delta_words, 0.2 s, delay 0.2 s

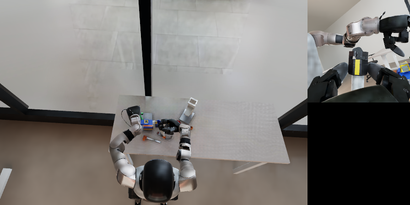R 55 1084 418, -88 -33 -35, -46 37 81, 32, tips -12 62 129, -13 103 126, -47 42 59. L -87 1106 502, 19 98 2, -3 -2 100, 23, tips 6 68 124, 7 99 130, 45 42 56. Camera 1254, 1 88 48, 100 -1 0

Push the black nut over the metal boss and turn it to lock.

R right 1 down 2 away 2 tipaway 2 tipright 3 close 14t500500500i500500500 L right 2 up 1 cw 1 open 7t500500500i500500500m500500500
